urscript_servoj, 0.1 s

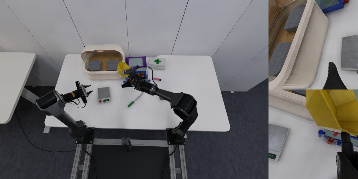R joints 53 98 -72 -35 38 50, 330 -2 225, 57 27 -77, 42 -91 -1, 15. L joints 37 101 -30 94 -60 17, 311 306 137, 64 -59 -49, -74 -31 -60, 35. Camera -175 -42 1079, 45 2 -89, 1 -100 -2
servoj([0.9208, 1.7111, -1.2536, -0.6107, 0.6551, 0.8698]) # right
rq_move(217) # right
servoj([0.6542, 1.7632, -0.5195, 1.6364, -1.0449, 0.3052]) # left
rq_move(165) # left

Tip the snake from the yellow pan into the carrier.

servoj([1.0860, 1.7706, -1.1947, -0.8928, 0.7511, 0.9558]) # right
rq_move(255) # right
rq_move(162) # left
